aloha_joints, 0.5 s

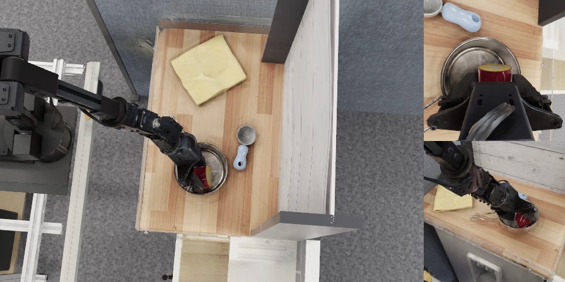R joints 4 6 51 -80 20 68, 285 -45 30, 47 -34 -81, 6 -91 42, 49. Camera 325 -188 959, -2 22 -98, 100 8 0
[0.067, 0.104, 0.898, -1.404, 0.341, 1.180, 0.87]

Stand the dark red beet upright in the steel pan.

[0.065, 0.114, 0.893, -1.461, 0.334, 1.237, 0.85]
